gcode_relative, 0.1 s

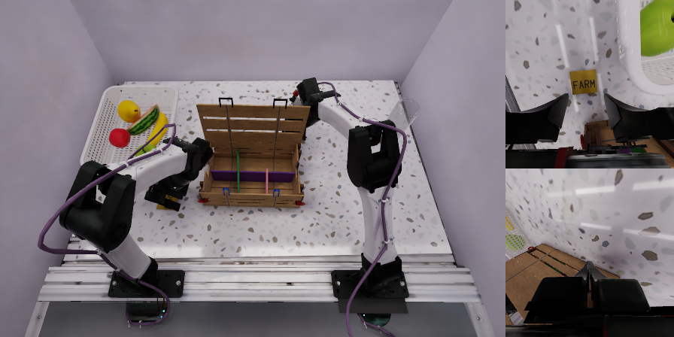R 447 -78 38, 18 50 -85, -4 -85 -52, 0. L 251 263 48, 10 60 -79, 99 -15 1, 77. Camera -118 14 850, 50 0 -87, 0 -100 0

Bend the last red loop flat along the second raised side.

T1 G91 G1 X-0.9 Y-2.9 Z0.0 A0.1 B0.1 C0.0 S0.0
T2 G91 G1 X-1.2 Y0.9 Z-2.0 A0.4 B0.1 C-0.1 S77.3
